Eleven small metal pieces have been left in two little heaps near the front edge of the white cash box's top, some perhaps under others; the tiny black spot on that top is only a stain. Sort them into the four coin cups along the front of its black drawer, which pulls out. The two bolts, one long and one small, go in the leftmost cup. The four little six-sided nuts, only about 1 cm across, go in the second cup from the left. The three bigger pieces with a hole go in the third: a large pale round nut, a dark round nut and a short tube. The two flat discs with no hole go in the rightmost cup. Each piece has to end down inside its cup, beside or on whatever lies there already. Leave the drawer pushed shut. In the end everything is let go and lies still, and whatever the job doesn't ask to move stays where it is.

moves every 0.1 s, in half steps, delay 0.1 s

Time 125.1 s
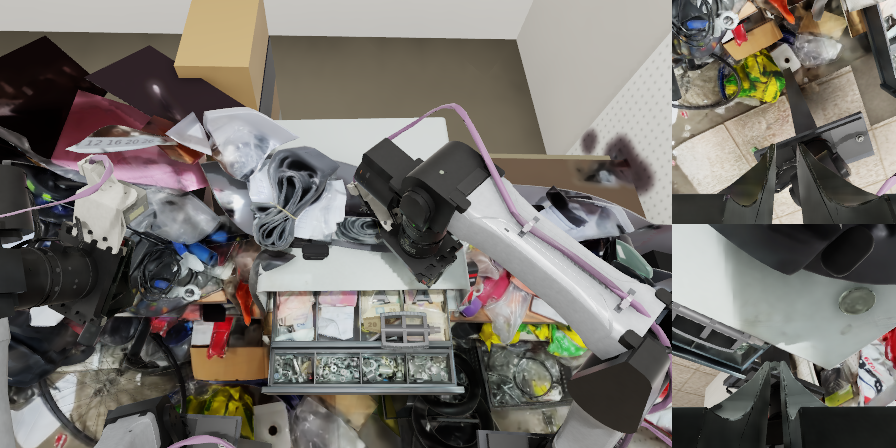C561 R535658305505599510581490558007 L434636296523587543591497458014

R411518381521580513500
R394524400521578511500
R380534427521576511500
R367546447521572509500
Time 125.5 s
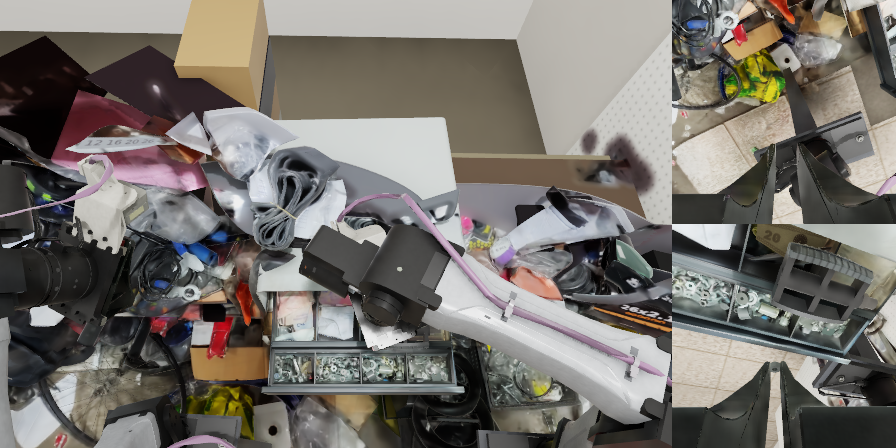C561 R518660284504598518595491530007 L434636296523587543591497458014

R399578476516556507500
R436604494512540507500
R478602505508526504500
R510598505504516494500
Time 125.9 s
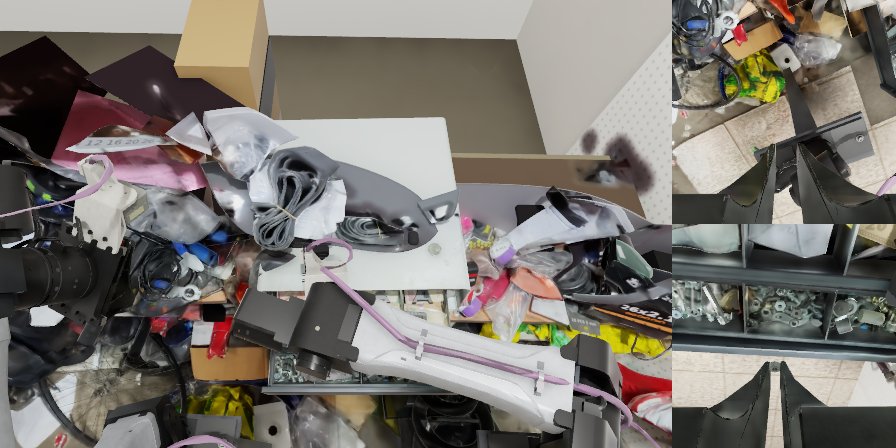C561 R499673279502597524600496507007 L434636296523587543591497458014

R520578503504508492500
R520560503504504494500
R518538503504504494500
R516524503504504494500
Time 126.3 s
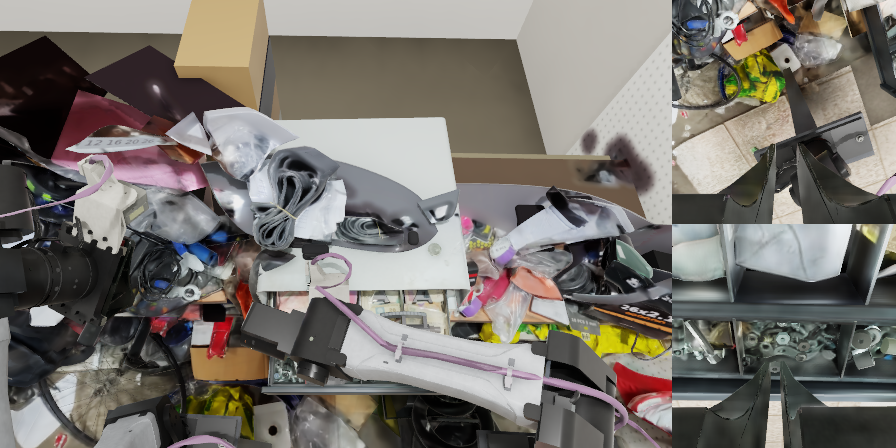C561 R499683279504597524600495503007 L434636296523587543591497458014

R512516503504502496514
R512516503504502496508
R514516503502502496500
R514516501502502494500
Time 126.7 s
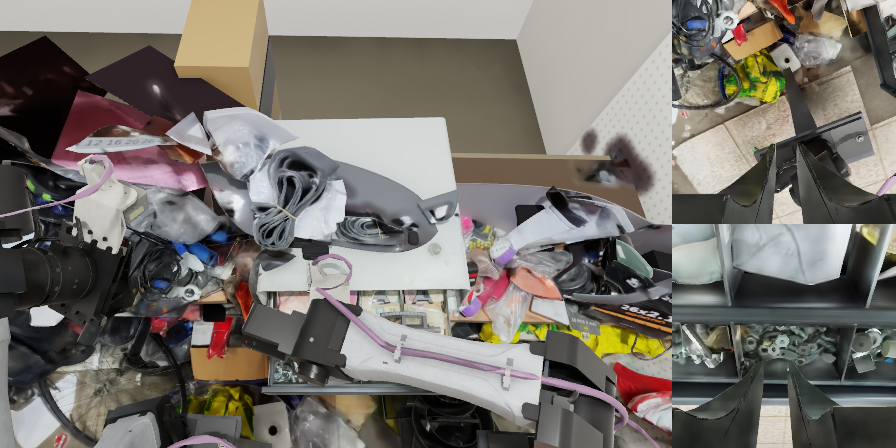C561 R500684279504597525600495502016 L434636296523587543591497458014

R510512501
R506506502
R504506502
R496486500502500502500
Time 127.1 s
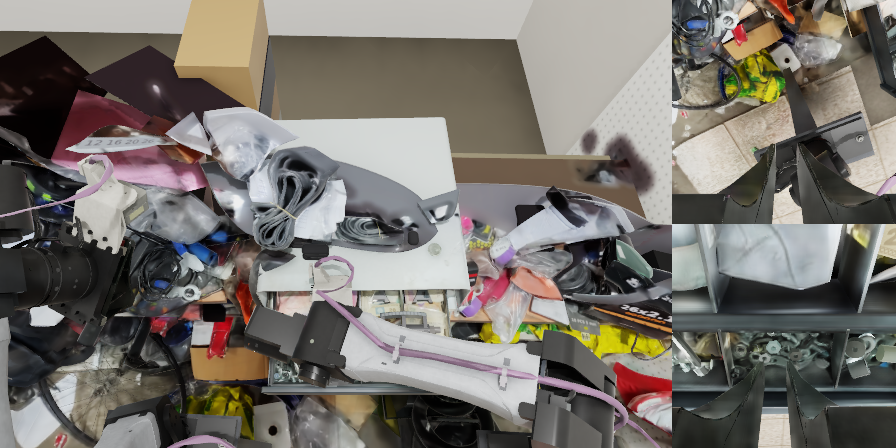C561 R501686279507596525600493502015 L434636296523587543591497458014

R488466501
R484418501500496504500
R476372505502492508500
R508356504501482510500
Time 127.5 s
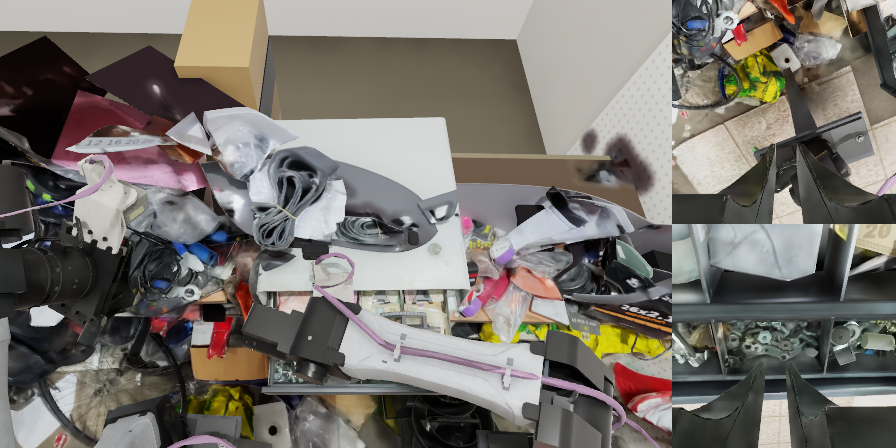C561 R502680279509596525599490502015 L434636296523587543591497458014

R550364499498474506500
R604396494498468504515
R624412499499466512515
R649436508498464508509
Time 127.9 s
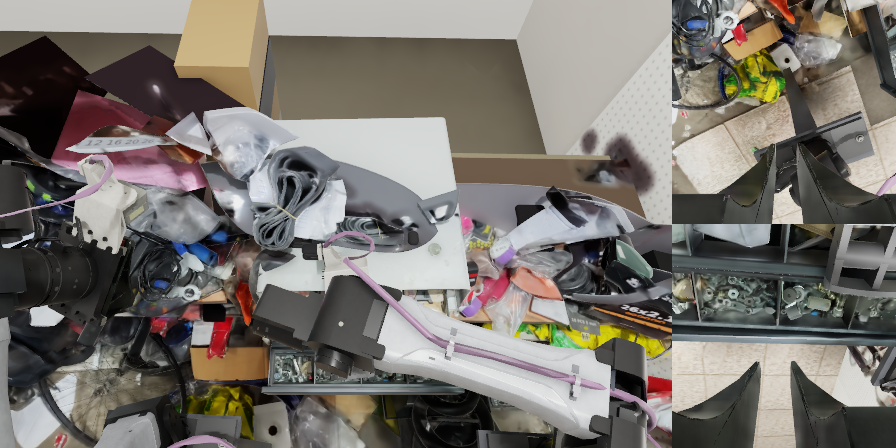C561 R513663278508596525599488511025 L434636296523587543591497458014

R651456514496460504500
R621466555494456502500
R593466593494452500500
R549470625494452500500
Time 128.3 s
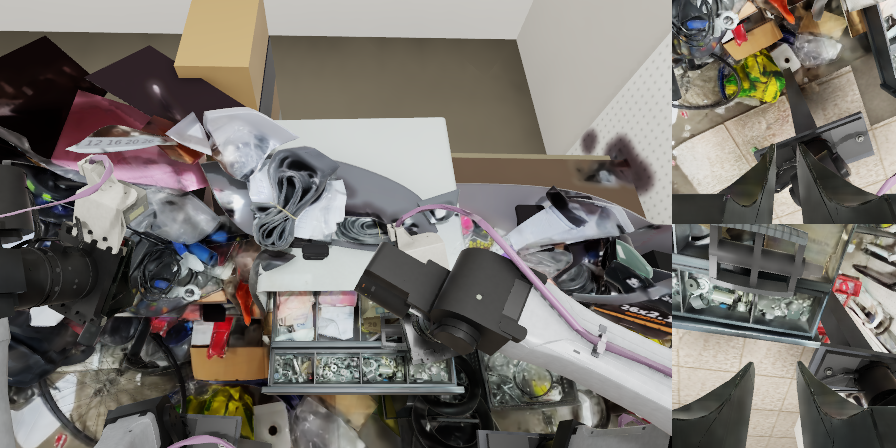C561 R537657285504597525597490523029 L434636296523587543591497458014

R516470639494450502500
R492470643496450504500
R490472637496454504500
R490482607498460506500
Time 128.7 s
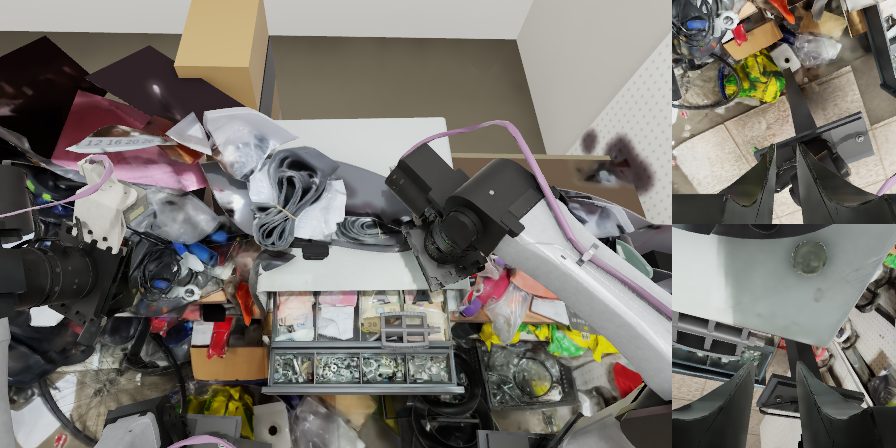C561 R542655310503597522592489538029 L434636296523587543591497458014

R491496583498466508500
R492506544498474508500
R491510525500482508500
R489502511502488508500
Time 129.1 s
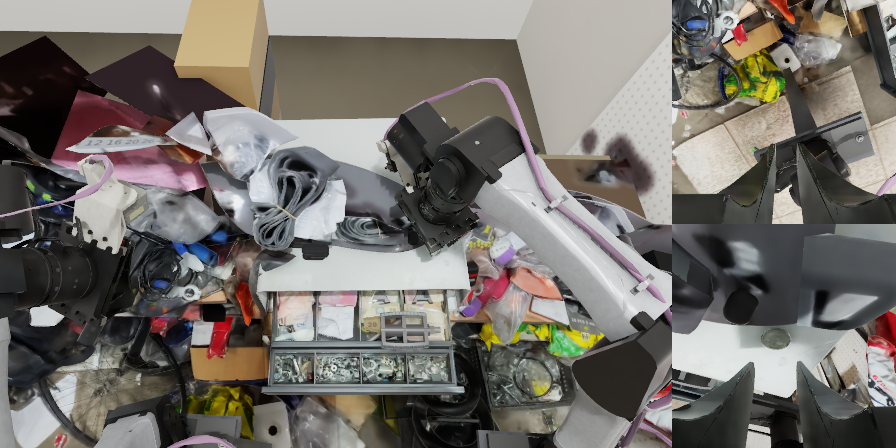C561 R542657323501598521587489549029 L434636296523587543591497458014

R494500500498492506500
R496496496498494506500
R496494496498494506500
R496494496498494506500
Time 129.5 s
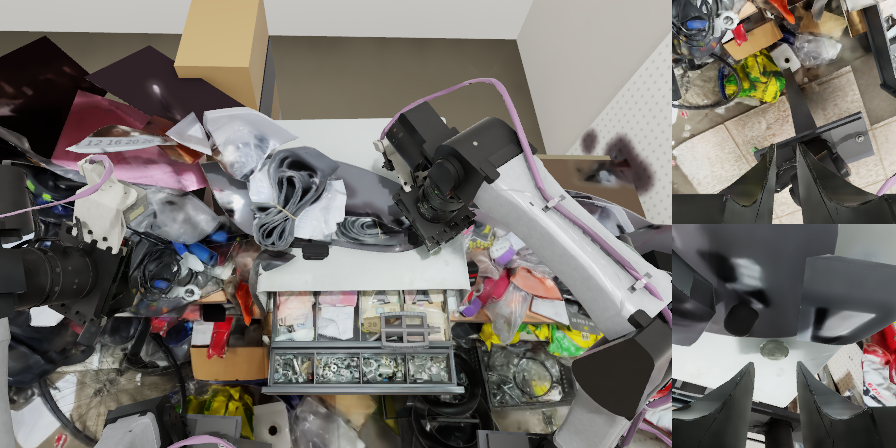C561 R542658324500598522586489551029 L434636296523587543591497458014

R496492496498494506500
R496492498498496506500
R498492498
R498492500
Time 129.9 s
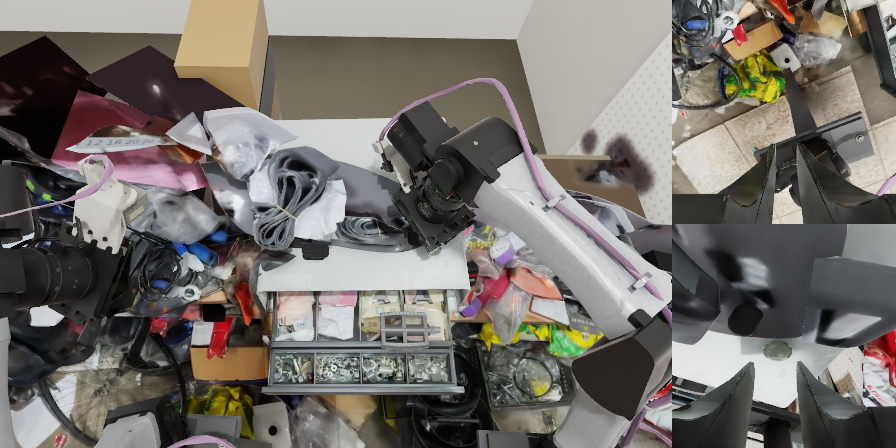C561 R541658323498598521585491552029 L434636296523587543591497458014

R498492500
R500492500
R500492500
R500492502
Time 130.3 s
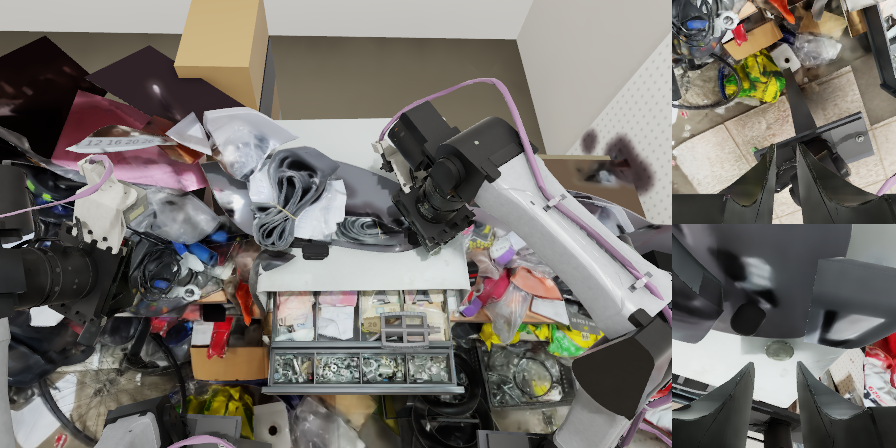C561 R541658323497598520584492553029 L434636296523587543591497458014

R502500502
R504508504500502500500
R504516504
R506524502
R504526498
R504524496
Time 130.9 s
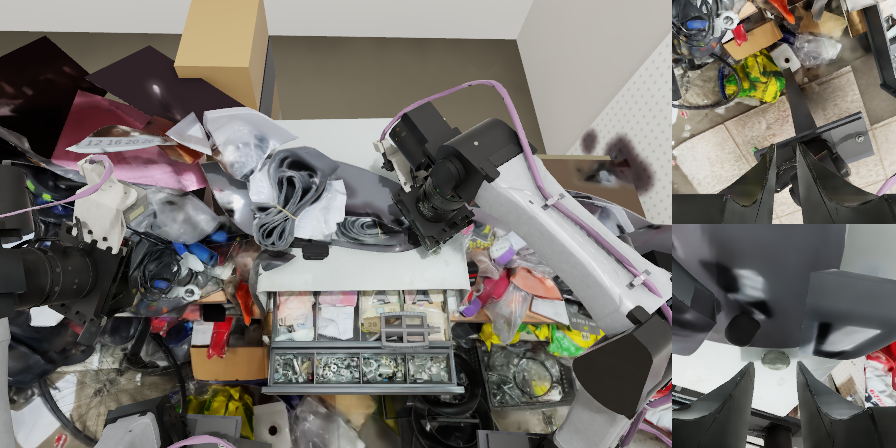C561 R541660325497598520585492552029 L434636296523587543591497458014

R502516498
R502510498500498500500
R502504500500498500494
R502504498500500500494
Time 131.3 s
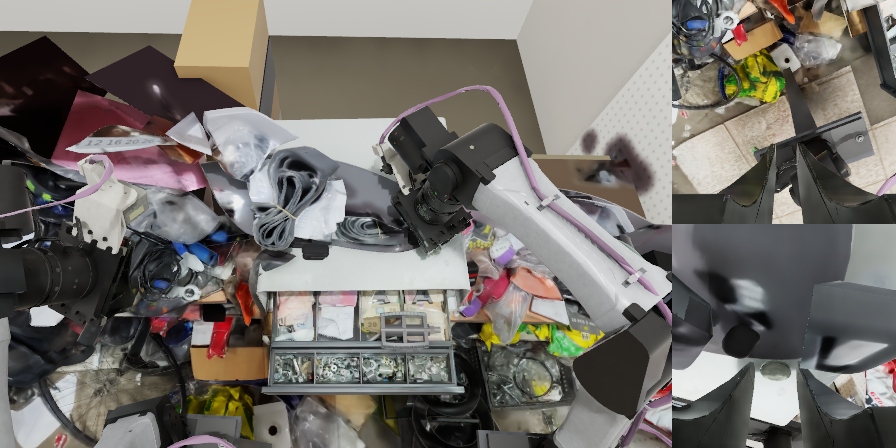C561 R541662325497598520585492552028 L434636296523587543591497458014

R502504498500500500489
R502504496500500500489
R502504496500500500489
R502504496500500500490
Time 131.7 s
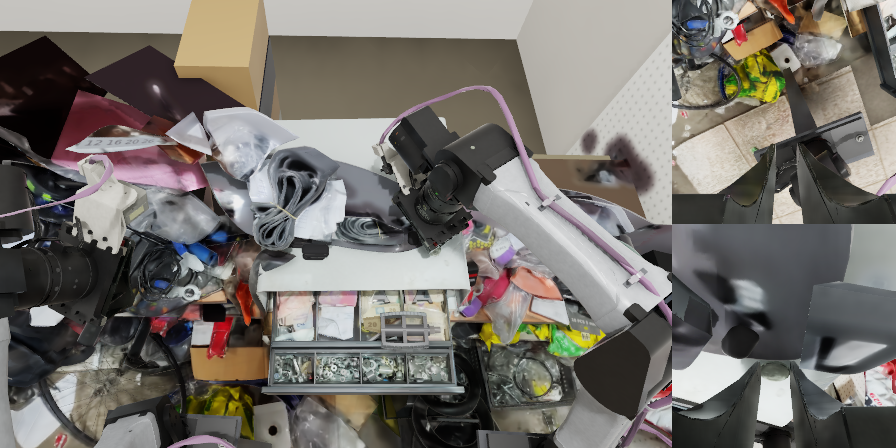C561 R541662325496598521585492553020 L434636296523587543591497458014

R502504496498500498494
R502504496498500498494
R496496502500500500494
R492486508504500502504
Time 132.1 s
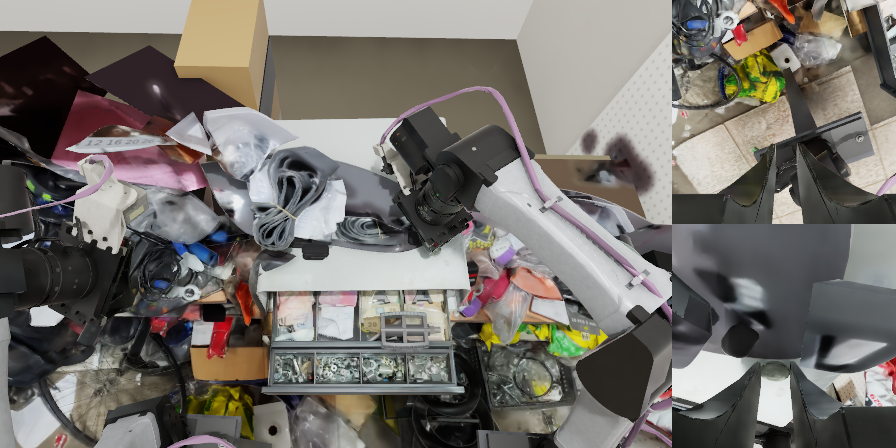C561 R541662325496598521585492553020 L434636296523587543591497458014

R492476506
R492464504
R494460504502500502500
R494464502500500500500
R492478504
